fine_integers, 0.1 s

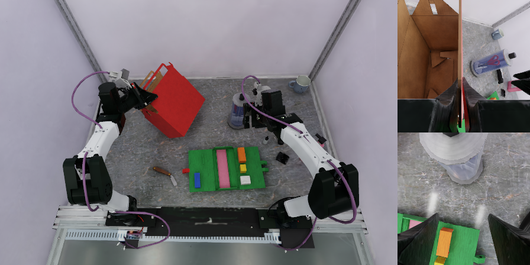R 365 -188 167, 67 24 -70, 22 -97 -12, 69. L 436 215 245, 79 -57 -22, -30 -67 68, 2. Camera -153 -5 970, 50 4 -87, 2 -100 -4
36484,-18805,16662,-27131,-2337,-11099,6899,43613,21498,24488,19736,1395,12091,246

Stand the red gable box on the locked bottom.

36265,-23646,15373,-28739,-418,-9807,7016,40535,21078,25614,20477,814,13618,0
